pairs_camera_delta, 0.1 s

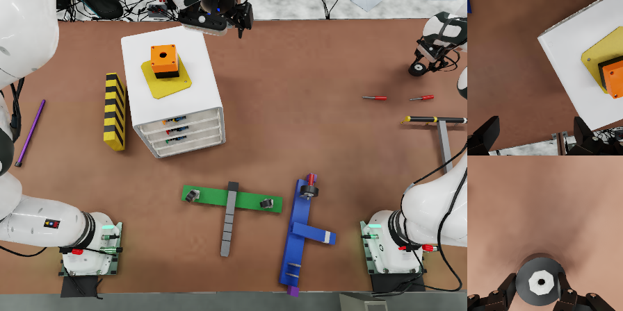R 815 -384 1219, 1 35 94, -52 -80 30, 54. L -27 -307 687, 5 14 99, -97 -23 8, 89. Camera 1039, -1 -36 -93

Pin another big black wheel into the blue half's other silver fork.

R: position x=+2 y=+5 z=+14 rotation rx=-0.5 ry=+0.1 rz=+0.0 grip=-40 | L: grip=+1
